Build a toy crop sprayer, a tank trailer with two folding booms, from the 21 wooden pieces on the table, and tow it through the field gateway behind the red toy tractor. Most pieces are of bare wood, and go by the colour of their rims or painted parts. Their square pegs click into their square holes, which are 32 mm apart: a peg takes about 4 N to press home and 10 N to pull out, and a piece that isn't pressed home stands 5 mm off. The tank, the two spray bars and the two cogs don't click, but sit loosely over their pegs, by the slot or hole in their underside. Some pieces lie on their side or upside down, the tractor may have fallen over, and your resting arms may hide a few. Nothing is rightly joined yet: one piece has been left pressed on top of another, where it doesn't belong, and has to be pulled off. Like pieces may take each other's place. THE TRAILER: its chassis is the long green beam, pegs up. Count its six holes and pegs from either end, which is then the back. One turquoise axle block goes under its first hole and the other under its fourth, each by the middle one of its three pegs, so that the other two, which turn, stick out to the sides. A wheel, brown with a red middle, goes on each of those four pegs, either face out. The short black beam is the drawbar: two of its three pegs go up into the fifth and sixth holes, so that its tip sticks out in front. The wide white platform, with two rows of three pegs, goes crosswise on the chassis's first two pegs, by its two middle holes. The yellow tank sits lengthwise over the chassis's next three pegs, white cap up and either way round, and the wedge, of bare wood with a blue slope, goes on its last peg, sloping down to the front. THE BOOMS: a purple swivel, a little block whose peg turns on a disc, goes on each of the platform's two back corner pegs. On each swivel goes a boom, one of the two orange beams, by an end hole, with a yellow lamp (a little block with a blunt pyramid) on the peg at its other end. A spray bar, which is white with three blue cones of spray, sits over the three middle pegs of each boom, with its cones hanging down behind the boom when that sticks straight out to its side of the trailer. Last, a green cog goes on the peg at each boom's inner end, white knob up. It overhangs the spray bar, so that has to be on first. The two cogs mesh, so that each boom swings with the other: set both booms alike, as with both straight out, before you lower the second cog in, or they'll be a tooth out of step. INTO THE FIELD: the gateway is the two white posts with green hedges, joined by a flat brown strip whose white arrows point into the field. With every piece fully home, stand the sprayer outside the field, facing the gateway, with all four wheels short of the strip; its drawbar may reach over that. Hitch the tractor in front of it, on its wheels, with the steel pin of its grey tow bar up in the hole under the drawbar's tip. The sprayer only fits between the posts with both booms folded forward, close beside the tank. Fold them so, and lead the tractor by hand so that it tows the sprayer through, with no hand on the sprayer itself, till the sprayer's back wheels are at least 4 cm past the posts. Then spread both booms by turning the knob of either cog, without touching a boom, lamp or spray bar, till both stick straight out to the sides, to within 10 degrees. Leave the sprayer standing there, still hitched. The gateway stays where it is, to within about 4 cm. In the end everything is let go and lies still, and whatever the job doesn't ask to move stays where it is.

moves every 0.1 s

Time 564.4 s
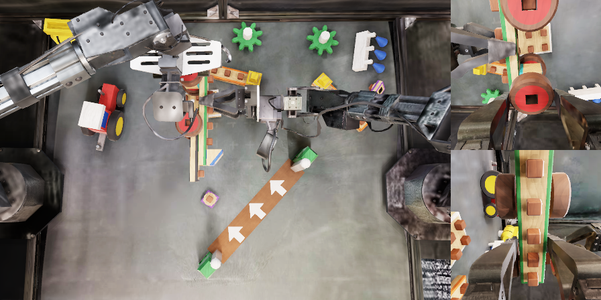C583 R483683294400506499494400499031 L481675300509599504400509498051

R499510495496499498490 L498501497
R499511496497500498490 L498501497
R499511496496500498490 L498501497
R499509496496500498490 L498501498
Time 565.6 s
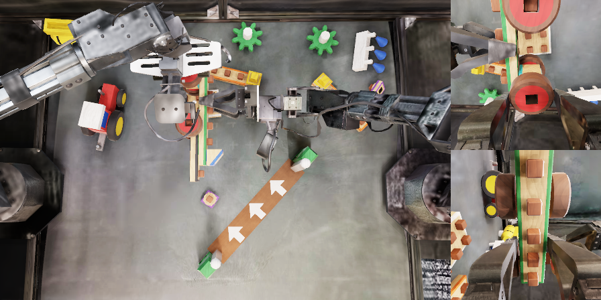C583 R483683294400507499493400498031 L480675300508600505401509495051

R499509495497499499490 L498504499
R499509496496500499490 L498506499
R499509496496500499490 L499507498
R499509495497499498490 L498508498
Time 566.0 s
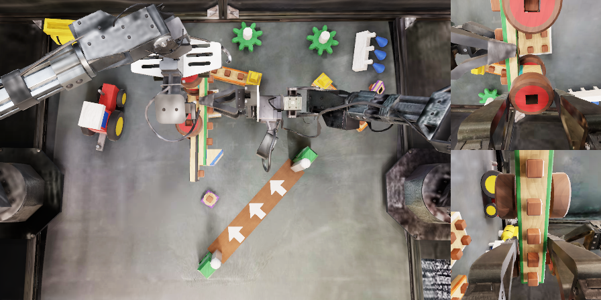C583 R483683294400507499494400499031 L481676300509599505401509495051

R499508496497499499490 L498507498
R499509496496499499490 L498506497
R499508495496499499490 L498504498
R499508495497499499490 L498504498
R498508495497499499490 L498505498
R499508495496500499490 L498504498
R498508495496499499490 L497506498
R499507496497500499490 L498505498
R499508496497500499490 L497504499
R498507495497499499490 L497503499
R499509495497499499490 L498505498
R499509496497499499490 L498505498
R499507495497499499490 L498504498
R499508495497499499490 L498503498
R499509495497499499490 L498504498
R498507495497499499490 L498504499
R498508495497499499490 L498505497
R499509494497499499490 L498505497
R499507495497500499490 L498505498
R499506495497500499490 L498505498
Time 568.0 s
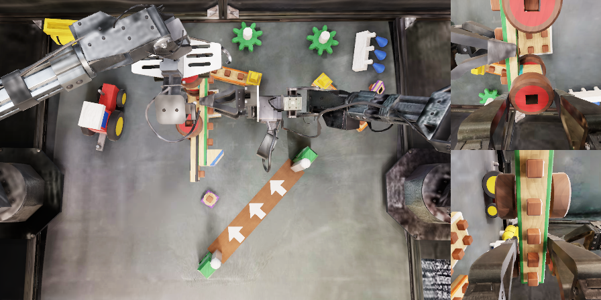C583 R483683294400507499493400499031 L481677300509599505401509495051

R498508495497499499490 L497505498
R499509495497499499490 L498505498
R499508496497499499490 L498504497
R499509495497499499490 L498505497
R498508494497499499490 L498505498
R498508496496500499490 L498503498
R499508496496500499490 L498505498
R499508495497499499490 L497505498
R499507496497499499490 L498504498
R498507496497500499490 L498504498
R499507495497500499490 L498505497
R499508495497499499490 L498504498
R499507496497500499490 L498504497
R499508496497499499490 L499505497
R499508495497499499490 L498504498
R499507496497500499490 L498505498
R498507496496500499490 L498505498
R499508496497499499490 L498506499498498501490
R499508496497499499490 L498508499498497501490
R499508496497500499490 L498508499498497501490
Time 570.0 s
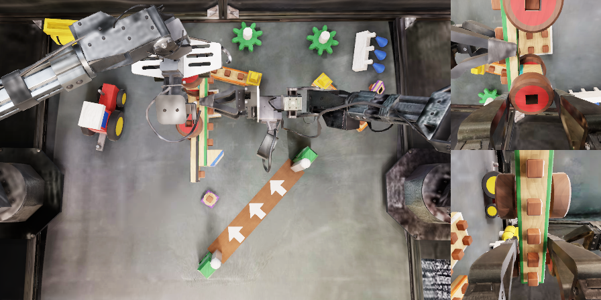C583 R483683294400507499493400498031 L481677300509599505401510494051

R498508496496500499490 L498507499
R498508495496500499490 L498507498
R499509496496500498490 L498507497
R499508496497499499490 L498507498
R499508496497499499490 L498507498
R499509496497499498490 L498506498
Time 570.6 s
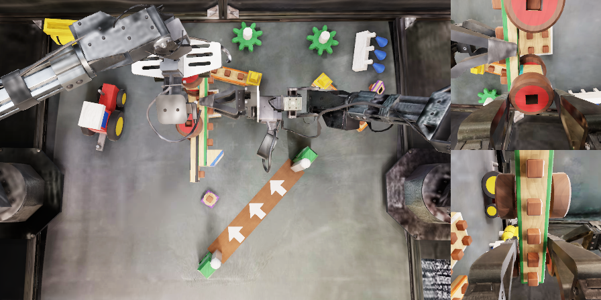C583 R483683294400507499493400498031 L481677300509599505401510493051

R499508496497500499490 L498506498
R499509496496500498490 L498506498
R498509495497499498490 L497506499
R499508496496499499490 L498506497
R499508496496500499490 L498506498
R499508495496500499490 L498506498
R499507497496500499490 L498506498
R499509497496500499490 L498506498
R499508497497500499490 L498505498
R499507496496500499490 L498505498
R499508496496499499490 L498506499
R499509496496500498490 L498506498
R498508495497499499490 L498505499
R499508496497499499490 L498506498
R499509495496499498490 L497506498
R499509496496500498490 L498505498
R499509495496500499490 L498506498
R498507497497500499490 L498505499
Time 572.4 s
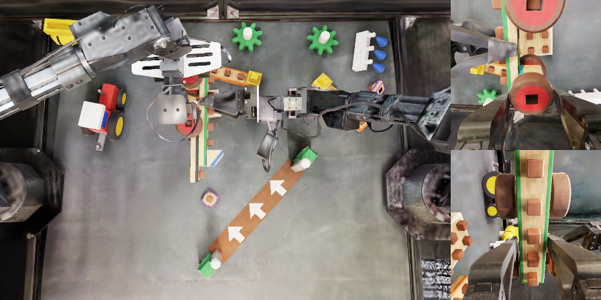C583 R483683294400507499493400499031 L481677300509599505401510493051

R499509496496499499490 L498507499
R498508496497499499490 L498506498
R498508495497499499490 L498505499
R498507496497500499490 L497505499
R499508496497500499490 L499506498
R499509497497500498490 L498505499
R499509496496499498490 L498505499
R499508496497499499490 L498509499498497501490
R499508496496500499490 L498511500498494501490
R498507496497500499490 L498510499498495501490
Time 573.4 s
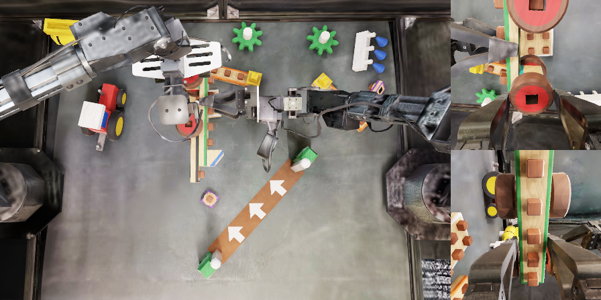C583 R483683294400507499493400499031 L481678300510599505401510490051

R499508496497500499490 L498509499498497502490
R499509497496500499490 L498509498498498502490
R499509496496500499490 L498509499
R498505496497499500490 L498511498498499502490
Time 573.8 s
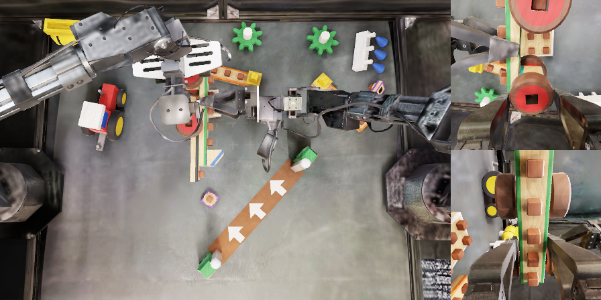C583 R483683294400507499493400499031 L481678300510599505401510488051

R497500495498499502490 L497514498498499503490
R497494498499500503490 L497519496497499504490
R495491496499499504490 L496522496496499504490
R496491498499500504490 L496519496497499504490
R496492498499500504490 L497518496497499503490
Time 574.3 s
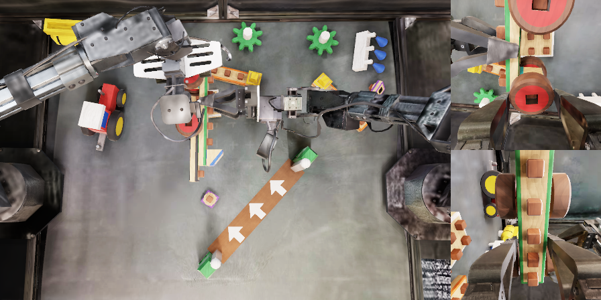C583 R483683294400506499494400499031 L481679300510599505401510488051

R496492497499499504490 L496517495497499504490
R495492497499499504490 L496517495497500504490
R495492496499499504490 L496517495497500504490
R496496496498499503490 L497513497498500503490
R497499496498499502490 L498510497498500502490
R497500495498499501490 L497509499
R498504496498499500490 L498507499
R498507496497499499490 L498505499499500502490
R499510495496499498490 L499502499
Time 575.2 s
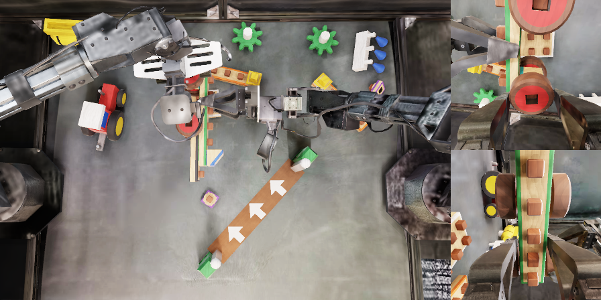C583 R483683294400506499494400499031 L481679300509599504401510488051

R498509496497499498490 L499503500
R498509496496500498490 L499503501
R499509497496500498490 L500503502
R499509496496500498490 L500502501
R499508497497500498490 L499502502
R499508496497499498490 L499502502
R499508497496500498490 L499502501
R499509496496500498490
R499508497496500498490 L500502502
R499509497497500498490 L500502502
R498507496496500499490 L499503502
R499507497496500499490 L499502501
R499507497496500499490 L499502501
R499508497496500499490
R499507497496500499490
R498507497497500499490
R499509497496500498490
R499507497497500499490 L499503501
R499507496497499499490 L500502501
R499509496496500498490
R499507497497499499490 L500502501
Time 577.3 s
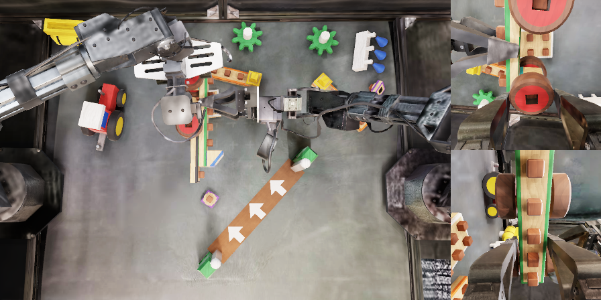C583 R483683293400507499493400499031 L481679300508600504401509488051

R498506497497500499490
R499508497496500499490
R498506496496500499490
R498508496496499499490
R499507496496499499490
R499507496497499499490
R498506496497500499490
R498507497497500499490
R498508495496499499490
R499507496497499499490
R499508496497500499490
R498507497497500499490
R498507495497499499490
R498507496497499499490
R499508496497499499490
R498507495497499499490
R498506496497500499490
R499508496497500499490
R498506496497500499490
R499508497497500499490
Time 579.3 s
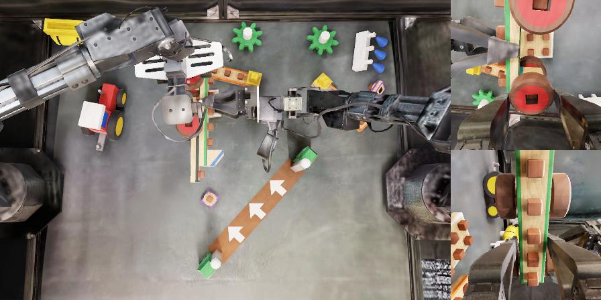C583 R483684294400507499493400499031 L481680300508600504401509488051

R495492494494501498490 L499500500500499499515
R492479491490502496490 L499500500500500499515
R489477488486503494490 L497485501500500499512
R487483486484504493490 L495470502500499500500
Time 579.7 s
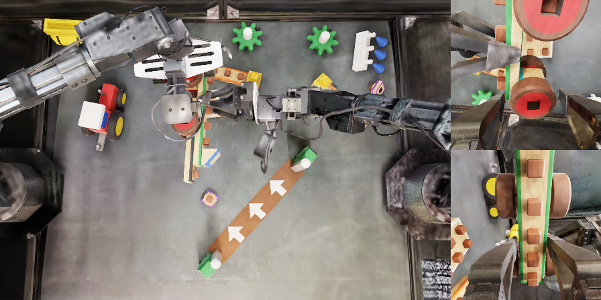C583 R482681293401513502487401508031 L481680300508600504401509487064

R489488487488503496490 L495468503
R491496488488504496490 L486476512501496498500
R490500489486505495490 L475485519501492498500
R490500489486505495490 L470490523501491498500
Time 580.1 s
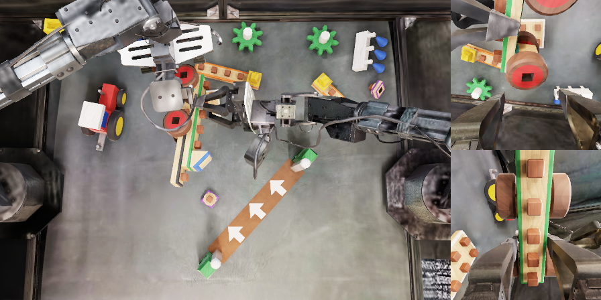C583 R480679291402520505482404523031 L477673303507600504402508483064

R490500486486505495490 L466494523500490499500
R492500486486506495490 L466495521500490499500
R492499486486506496490 L467494519500491499500
R492499485486506496490 L466495519500490499500
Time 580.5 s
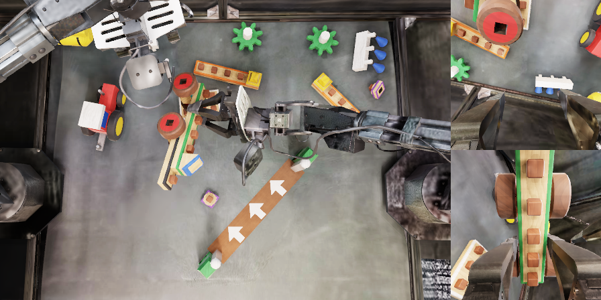C583 R479680288405528509477410538031 L465672312506600504405507471064

R493499485485506496490 L465496517500490499500
R493498486486506496490 L467496516501491498500
R494499485486506496490 L465497516501490499500
R494499484486506496490 L464498514500490499500
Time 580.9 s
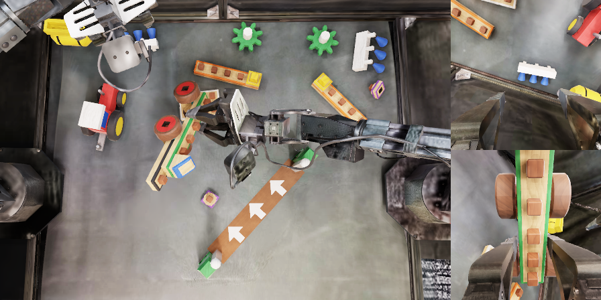C583 R479682285408537512475420555031 L453672320506600505409508458064

R494499483487506496490 L463499514500490499500
R496500481485508495490 L464498512500490499500
R497499479483509495490 L464499510500491499500
R498500475481510494490 L477499505500495499500
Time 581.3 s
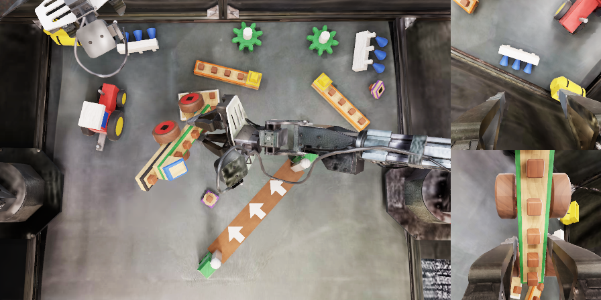C583 R479683281412545515476430568031 L442672324506600506415508449064

R499500475481510493490 L490498502
R500499475483510494490 L498499498
R501499476484509495490 L501498497
R502498475484511495490 L501499496
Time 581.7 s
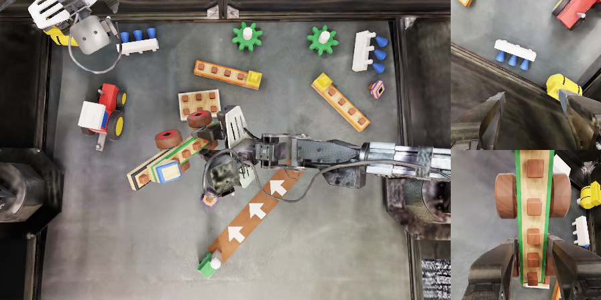C583 R482685274420557516482451585031 L439672326506600506416508446064

R504498473484511494490 L501499496
R506498469486510493490 L501498496
R506497468485511493490 L501498497
R509497468484512492490 L502498497
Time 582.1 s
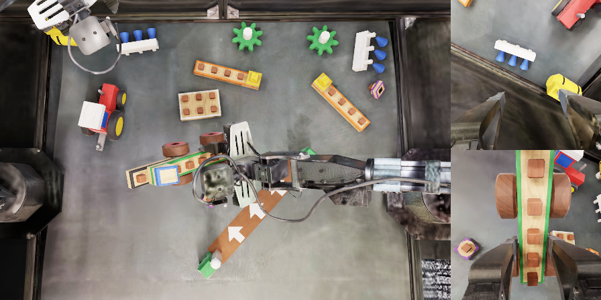C583 R486686266427566516490466594031 L439672326506600506416508446064

R511497468484512492490 L501499498
R514498467484512492490
R516498466484512491490 L501500498
R517495464485512491490
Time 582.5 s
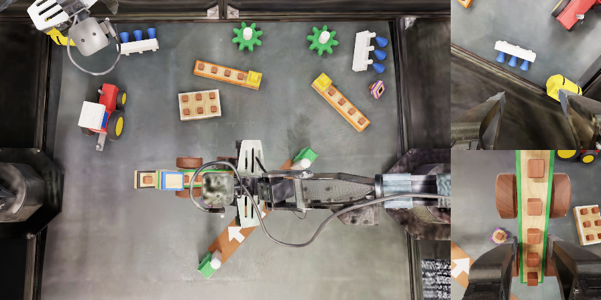C583 R493687256438577514503485599031 L439672325507600506416509447064

R519496464486513490490
R522496464487513489490
R523496464487512489490
R525494464488512489490
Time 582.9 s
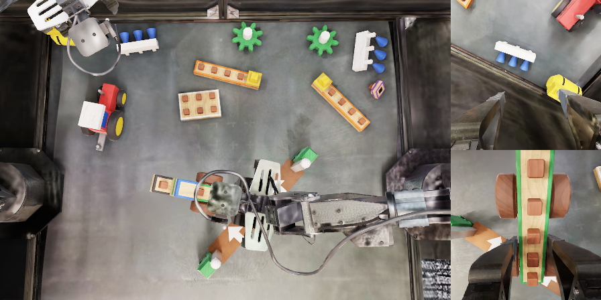C583 R503686244453588509522501598031 L439672325507600506416509447064

R527495464489512489490
R518495474493508492490
R518499476494508492490
R522502474493510490490
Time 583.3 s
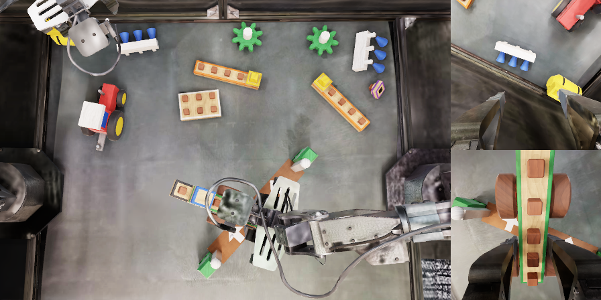C583 R511685236463593506534507594031 L439672325507600506416509447064

R519502476495507492490
R519508477497506492490
R522516478497509490490
R525520479497509489490
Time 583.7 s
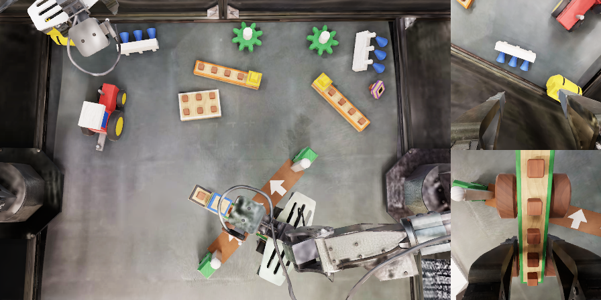C583 R520687228474596504547509587031 L439672325507600506416509447064

R529525478497509488490
R531530479498510486490
R527528482499509488490
R528528483500508488490
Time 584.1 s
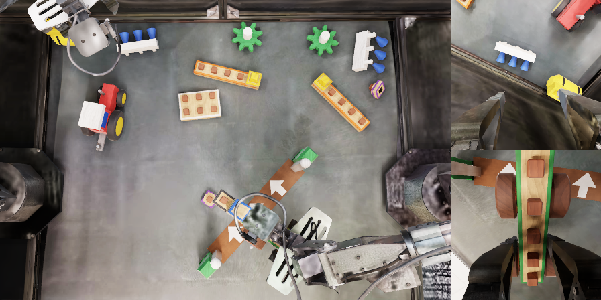C583 R529692222485599502559507580031 L439672325507600506416509447064

R528528485500509488490
R527527486501508488490
R522523489502505490490
R517523492502503492490
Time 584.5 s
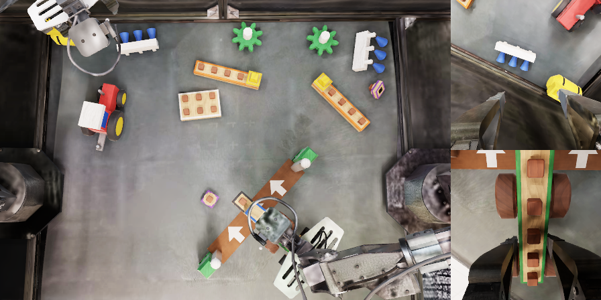C583 R536697218494600502567502574031 L439672325507600506416509447064

R513523495502501494490
R510521497502501495490
R508520497502501495490
R508519496502500495490
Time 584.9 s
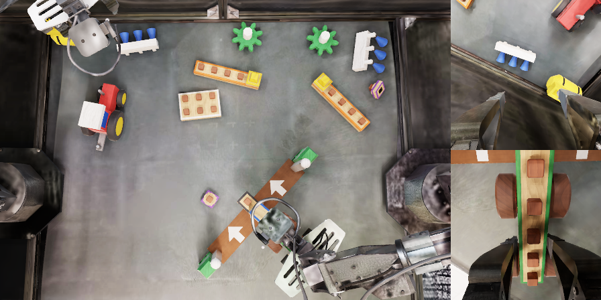C583 R538701217496600502569501572031 L439672325507600506416509447064

R508518497502500495490
R508519498502501496490
R509518497502501496490
R508514497502500496490
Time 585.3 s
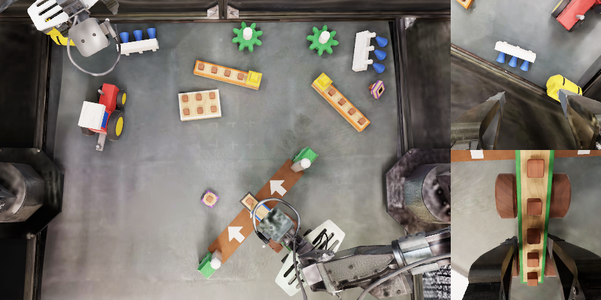C583 R538704217497600502570500571031 L439672325507600506416509447064

R507512498502499496490
R506512499503499496490
R506511499502499496490
R506510498502499496490
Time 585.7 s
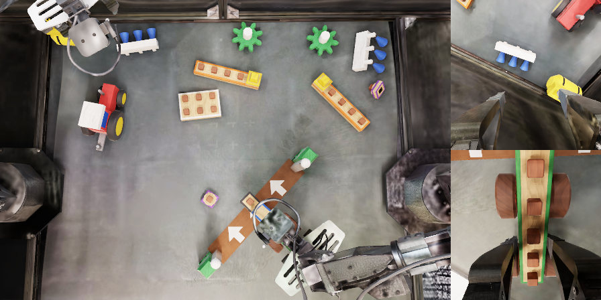C583 R539705217498600503570500571031 L439672325507600506416509447064

R506509498502499497490
R506510500503499496490
R506510500503499496490
R506510499502499496490
R506510498502499496490
R505508498502499497490
R505509499502499497490
R506509499502499497490
R505508499502499497490
R505508499502499497490
R505509499502499497490
R505509499502499497490
R505508499502499497490
R506512499503498496490
R506515499503498496490
R506517499503497496490
R506517499503497496490
R506518500503497496490
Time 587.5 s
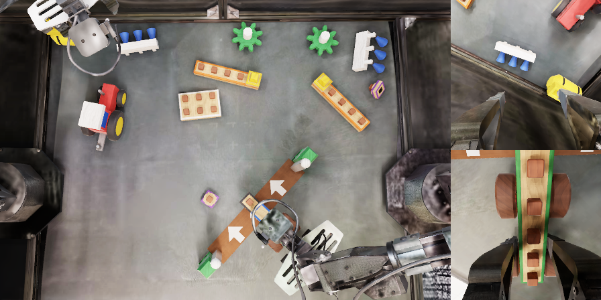C583 R539707216498600503570499572031 L439672325507600506416509447064

R507519499503497496490
R507515499502497496490
R506512500502498496490
R506510499502498497490
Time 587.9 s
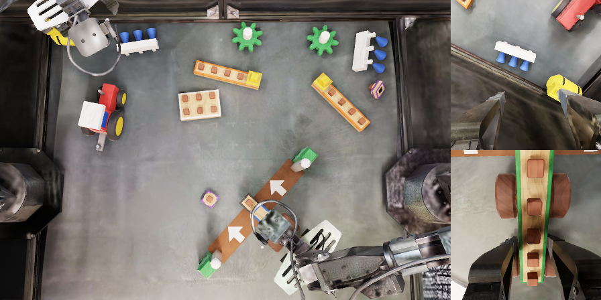C583 R539709216499600503569498572031 L439672325507600506416509447064

R506510500502499497490
R506510499502499496490
R507510499502498496490
R507510500503499496490
R506510500503499496490
R506509500502499497490
R506510499502498497490
R506510500503498496490
R506510500503499496490
R505509500502499497490
R506510499502498496490
R503505500501499498490 L492498489
R500500500500500500490 L484495475
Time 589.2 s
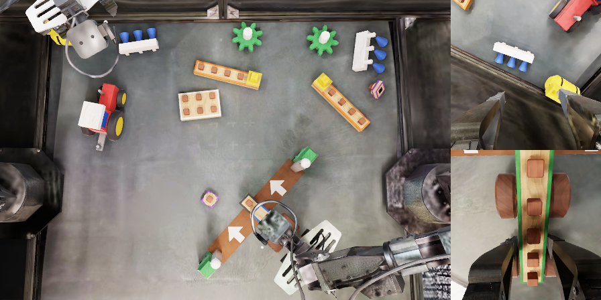C583 R539709216499600503569499573031 L437671323507600506416509447064

R500501500 L486496479
R501501501501500500516 L484498477
R502504500501499499516 L480501471
R502504501501499498514 L479500468
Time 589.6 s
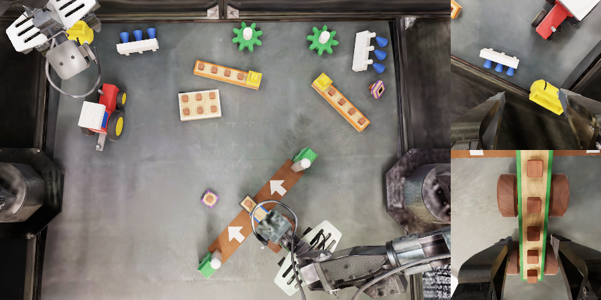C583 R538708216497600502569501572044 L431670314507600507416510447064

R502491500 L479501467
R501479501501499499500 L478504466
R499471500 L478506468
R489471504500496500519 L481507473
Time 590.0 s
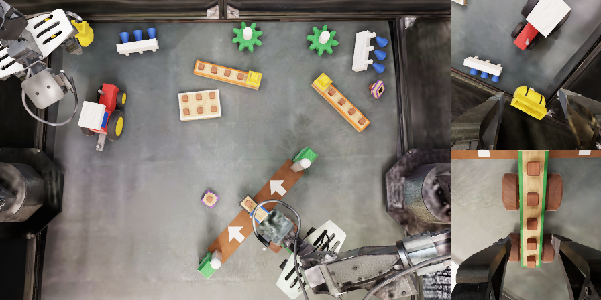C583 R538700216496600501568502573050 L423670303508599507416510447064

R481475511500493499519 L484509476
R476477514500493499511 L486509478
R472484519500492500500 L491508486
R470491521500490500500 L496507493
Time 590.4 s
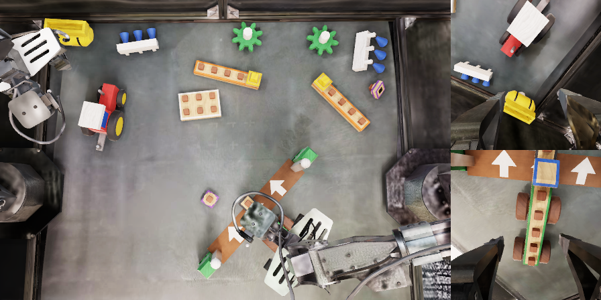C583 R530690221494600499561505579064 L419670297508599508416511447064

R469497522500490499500 L499507497497500502500
R478501514501494499500 L500506499
R479504516501494499500 L499505499
R476505520500491500500 L500505500
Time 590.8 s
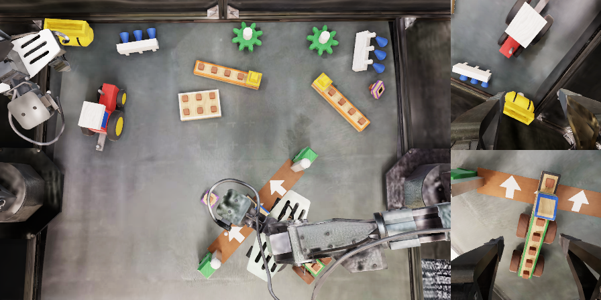C583 R520688229491600497551507586064 L419671296508599507416510447064

R470505526500490500500 L500506500
R479505520501495500500 L500505500
R481506519501494500500 L500504501
R478506523501491500500 L501504500
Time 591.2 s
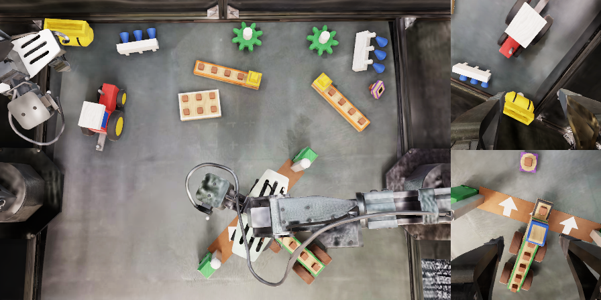C583 R513687236488599496544508590064 L419671296508599507416510447064

R474506528501490501500 L501505500
R482508523501495499500 L500505500
R483507521500495500500 L500504500
R481507524501492501500 L501504500
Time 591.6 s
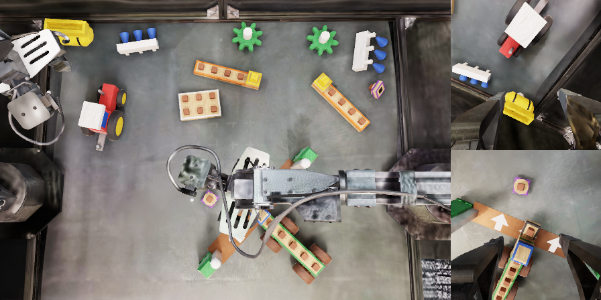C583 R504687247485599496533509594064 L419671296508599507416510447064

R478506531501491502500 L501505500
R485507524501495500500 L501505500
R486507524501495500500 L500505500
R484507527501492501500 L500505500
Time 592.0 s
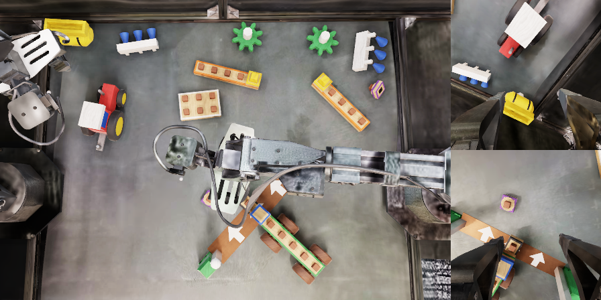C583 R499687257482598496524509597064 L419671296508599507416510447064

R482507532501491502500 L500504500
R487507525501495500500 L500505501
R488508526501495500500 L501505500
R488508528502492501500 L500505500
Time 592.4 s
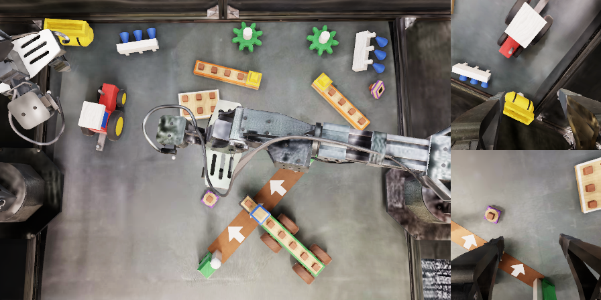C583 R494687268479598496515507599064 L419671296508599507416510447064

R486509533502491502500 L500505500
R490508526501496501500 L500505500
R492509527501496501500 L500504501
R491510528502493501500 L500505500
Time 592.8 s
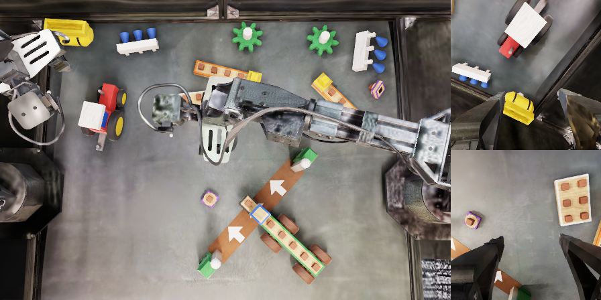C583 R491688279476597496506505600064 L419671296508599507416510447064

R489511535502491502500 L501504501
R492510526501495501500 L501504500
R494515525501496501500 L500505500
R494519524502495501500 L500505500
